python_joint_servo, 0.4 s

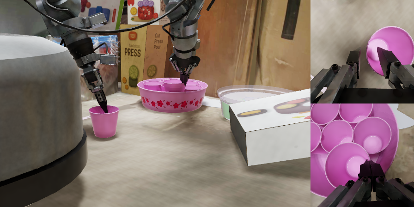R joints -15 58 -64 78 92 -17 27, 511 -58 95, 43 29 -85, 34 -93 -14, 2. L joints 21 -58 82 -102 -87 16 -42, 217 -15 65, 18 -32 -93, -64 -75 14, 28. Camera -255 -643 291, 70 66 -26, 69 -73 1
right.servo_j([-0.255, 1.004, -1.114, 1.368, 1.609, -0.295, 0.463])
right.gripper.move(0.002)
left.servo_j([0.370, -1.005, 1.438, -1.773, -1.511, 0.274, -0.733])
left.gripper.move(0.028)

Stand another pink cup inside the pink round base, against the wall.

right.servo_j([-0.295, 1.026, -1.093, 1.317, 1.570, -0.294, 0.439])
right.gripper.move(0.000)
left.servo_j([0.377, -1.005, 1.428, -1.769, -1.509, 0.281, -0.735])
